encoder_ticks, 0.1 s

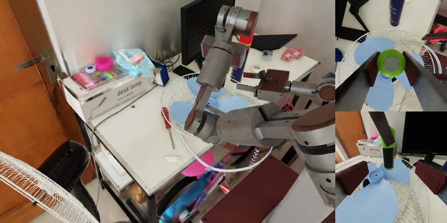R joints 80 -104 -108 -104 3 21 -19, 430 -35 158, 92 35 -20, 35 -94 -1, 80. L joints -131 -101 144 -95 -31 99 0, 510 2 193, 16 -39 -91, -93 -36 -1, 35. Camera 4 729 816, 53 -46 -71, -65 -76 0
2960,866,816,864,2080,2288,1834,80,561,895,3682,973,1693,3177,2051,35

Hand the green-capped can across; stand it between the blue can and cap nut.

2967,879,807,860,2051,2293,1876,80,548,897,3715,980,1679,3158,2021,0
